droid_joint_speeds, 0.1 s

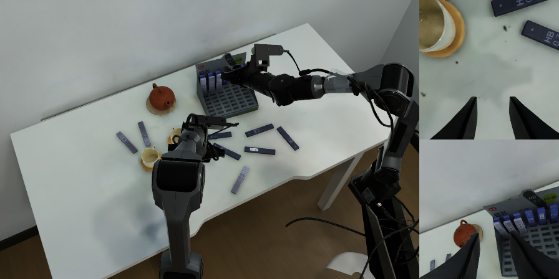R joints 50 99 -66 89 -30 -52, 441 -67 238, 88 14 -46, -6 -91 -40, 31. L joints -22 104 -58 2 34 -4, 315 114 62, 22 -11 -97, -55 -84 -3, 31. Camera -250 365 1123, 48 -25 -84, -46 -89 0

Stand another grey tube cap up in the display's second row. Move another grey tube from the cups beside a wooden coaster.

[-0.05, -0.02, 0.29, -0.15, 0.32, 0.59, 0.68, 0.29, 0.08, -0.33, -0.01, 0.15, 0.05, 0.69]
